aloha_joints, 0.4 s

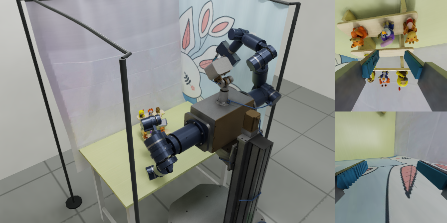R joints -73 -121 84 -113 39 -58 69, 378 -398 491, 55 1 -84, 84 1 55, 92. L joints 53 106 101 86 0 -81 9, 510 77 133, 64 -30 -70, 42 91 0, 48. Camera -773 1010 1345, 63 -53 -56, -64 -77 0
[0.929, 1.857, 1.757, 1.509, -0.001, -1.412, 0.159, 0.52, -1.267, -2.111, 1.462, -1.977, 0.676, -1.018, 1.208, 1.00]

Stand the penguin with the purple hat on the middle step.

[1.024, 1.861, 1.759, 1.575, 0.013, -1.389, 0.183, 0.50, -1.267, -2.111, 1.462, -1.977, 0.676, -1.018, 1.208, 1.00]
